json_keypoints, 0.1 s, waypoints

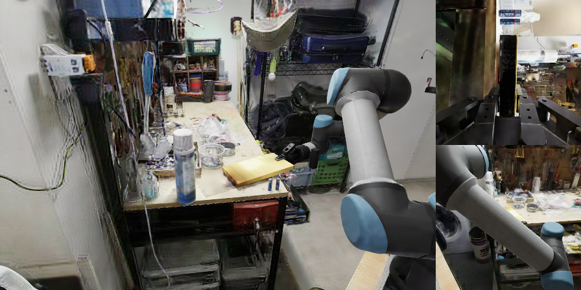R 553 -235 21, 26 97 0, 2 -1 100, 18. Camera 72 615 560, 64 -63 -44, -71 -71 -1
{"arm": {"points": [522.3, -350.7, 21.3, 553.0, -234.7, 2.2, 553.9, -234.9, 40.2]}}

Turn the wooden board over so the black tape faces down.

{"arm": {"points": [520.9, -350.7, 14.3, 552.0, -234.9, 4.2, 552.0, -234.8, 24.4]}}
